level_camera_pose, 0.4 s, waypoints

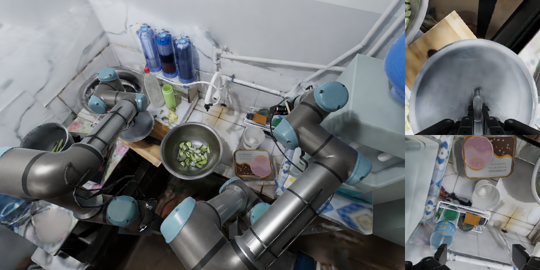R 327 651 467, 3 88 47, -100 0 7, 88. L -392 901 608, 3 100 -6, -96 1 -29, 13. Camera 1077, -1 87 49, 100 1 0
R582663367503588547400500507088 L402725402503600494404501471013

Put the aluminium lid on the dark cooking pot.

L384684392500600500417500444000
